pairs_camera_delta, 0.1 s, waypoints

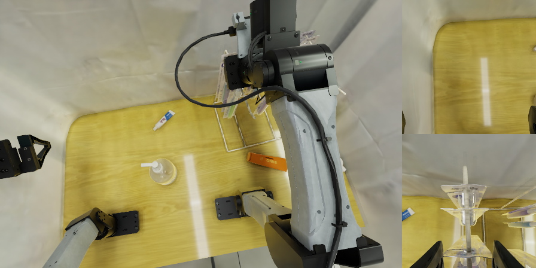R 89 -159 479, -14 -32 94, 97 -22 7, 41. L -382 33 409, -9 -19 98, 99 -15 6, 98. Camera 723, -1 -32 -95

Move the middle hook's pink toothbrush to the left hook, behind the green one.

R: position x=+0 y=+0 z=-1 grip=+20 | L: position x=+0 y=+0 z=+0
